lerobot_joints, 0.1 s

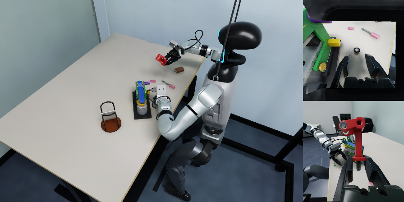R joints -33 -64 16 6 54 11 62, 313 -106 183, 28 94 -18, 96 -29 0, 24. L joints -37 51 -59 -20 -50 20 5, 270 7 41, 50 -71 -49, -82 -58 0, 39. Camera -94 711 843, 35 -59 -73, -86 -52 1
{"right_j1.pos": -33.5, "right_j2.pos": -64.1, "right_j3.pos": 16.4, "right_j4.pos": 6.4, "right_j5.pos": 54.4, "right_j6.pos": 11.1, "right_j7.pos": 62.2, "right_grip.pos": 29, "left_j1.pos": -37.3, "left_j2.pos": 51.1, "left_j3.pos": -58.8, "left_j4.pos": -19.5, "left_j5.pos": -49.8, "left_j6.pos": 19.8, "left_j7.pos": 4.8, "left_grip.pos": 47}

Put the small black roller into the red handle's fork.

{"right_j1.pos": -33.5, "right_j2.pos": -64.1, "right_j3.pos": 16.4, "right_j4.pos": 6.4, "right_j5.pos": 54.4, "right_j6.pos": 11.2, "right_j7.pos": 62.2, "right_grip.pos": 0, "left_j1.pos": -37.6, "left_j2.pos": 49.3, "left_j3.pos": -59.3, "left_j4.pos": -17.2, "left_j5.pos": -49.0, "left_j6.pos": 19.2, "left_j7.pos": 4.1, "left_grip.pos": 49}
